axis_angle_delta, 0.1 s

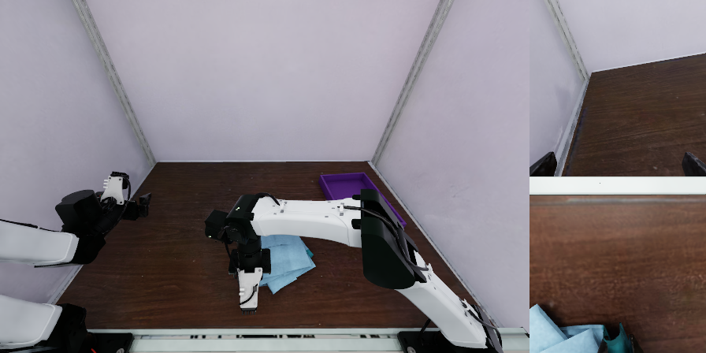R 146 37 27, -15 -1 -99, -1 100 -1, 15. L 375 436 130, 97 4 -24, 0 -98 -18, 94. Camera -79 3 575, 78 0 -63, 0 -100 0

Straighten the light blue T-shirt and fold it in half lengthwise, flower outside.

right position: 0.2 0.0 0.0; rotation: -0.25 -0.50 -0.83 0.6; gripper: 0.0
left position: 0.0 0.0 0.0
